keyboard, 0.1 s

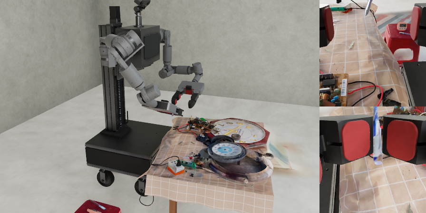R 92 682 1755, 42 47 78, 88 -1 -47, 2. L 151 673 1899, -38 24 -89, -92 4 40, 106. Base. Camera 861, 0 34 94, 100 0 0

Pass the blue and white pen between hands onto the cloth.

R> x2 L> a5 r4 s23 i1 l1 x9 B 0 0 -0.1
